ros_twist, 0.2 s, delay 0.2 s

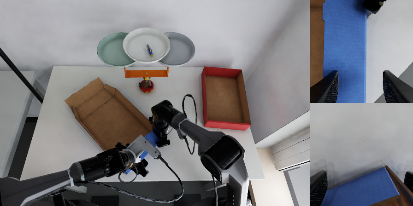R 290 -37 23, -6 7 -100, -96 -29 4, 93. L 171 40 107, 28 -26 -92, -70 -72 -1, 54. Camera -3 1 850, 48 -3 -87, 1 -100 3

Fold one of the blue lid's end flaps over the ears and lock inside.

right_twist: {linear: {x: 0.001, y: -0.001, z: 0.003}, angular: {x: 0.02, y: 0.00, z: 0.00}}
right_gripper: {position: 0.094}
left_twist: {linear: {x: -0.006, y: 0.030, z: -0.058}, angular: {x: 0.01, y: 0.01, z: -0.05}}
left_gripper: {position: 0.049}
